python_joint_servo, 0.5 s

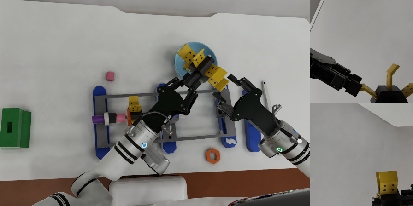R joints -1 75 28 110 50 34 -30, 314 -67 344, 69 72 -1, -70 67 -24, 46. L joints -9 -99 -19 -81 -48 -56 -10, 332 13 330, 70 -68 22, 69 54 -49, 22. Camera 153 197 892, 23 -17 -96, -5 -98 17
right.servo_j([-0.009, 1.315, 0.483, 1.912, 0.869, 0.595, -0.523])
right.gripper.move(0.046)
left.servo_j([-0.154, -1.722, -0.324, -1.418, -0.839, -0.979, -0.179])
left.gripper.move(0.022)

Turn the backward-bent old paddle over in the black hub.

right.servo_j([0.022, 1.374, 0.514, 1.894, 0.900, 0.536, -0.548])
left.gripper.move(0.000)
